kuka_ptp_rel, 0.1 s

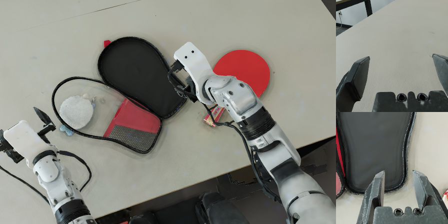R joints -50 -20 11 19 18 66 15, 416 -106 59, 63 28 -73, 40 -92 0, 37. L joints -36 17 16 49 -9 -9 6, 446 295 68, 93 36 -11, 36 -93 2, 84. Camera 93 50 701, 38 -13 -92, -33 -94 0

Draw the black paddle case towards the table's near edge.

R: PTP_REL {A1 0.19, A2 -0.03, A3 -0.14, A4 -0.27, A5 -0.01, A6 -0.01, A7 -0.14}
R: GRIP(36.7)
